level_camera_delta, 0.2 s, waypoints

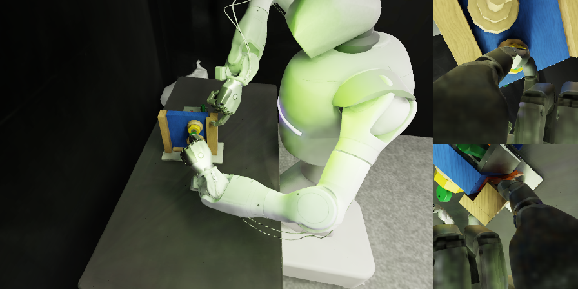R -12 612 750, -63 75 19, 21 -7 97, 41, tips -53 -65 201, -52 -117 200, -29 -73 101, -9 -76 96, 11 -84 87. L -91 673 661, -41 45 79, -44 -86 26, 0, tips -37 93 187, -39 98 187, -23 80 98, -2 81 92, 15 86 84. Camera 826, 0 72 70, 100 0 0

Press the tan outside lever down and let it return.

R500500500500500500459t500500500i500500500 L490504499490499490500m500500500
